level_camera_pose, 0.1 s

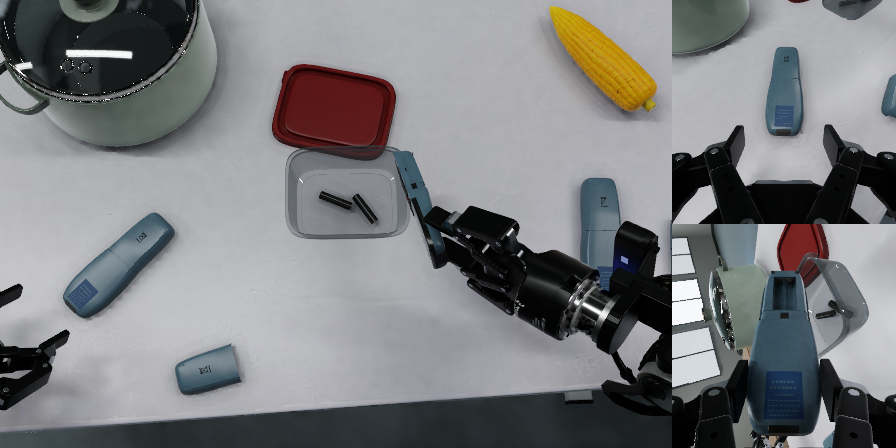R 106 740 227, -72 40 57, 24 91 -34, 52. L -336 815 155, 51 64 58, 75 0 -67, 76. Camera 877, -1 95 31, 100 1 0
R526685307428540557524591466052 L416704289551564558575500433076

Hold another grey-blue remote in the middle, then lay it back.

R531685306433545559538589475012 L416704289551564557575500433076
